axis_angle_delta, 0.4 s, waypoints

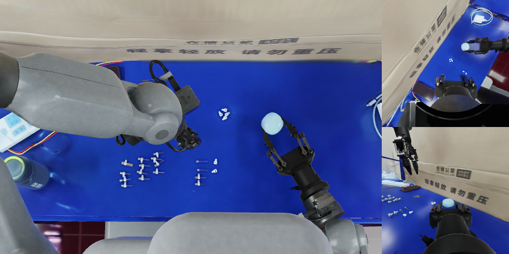R 339 -187 70, 86 45 -24, 49 -85 18, 49. L 319 10 164, 14 -22 -97, -84 -55 0, 63. Camera 109 2 1301, 18 0 -98, 1 -100 0

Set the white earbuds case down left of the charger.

right position: 0.6 -10.0 -2.0; rotation: 0.52 0.60 -0.61 11.2; gripper: 3.8
left position: -0.2 0.0 0.0; rotation: 0.30 0.95 0.10 0.3; gripper: 6.4
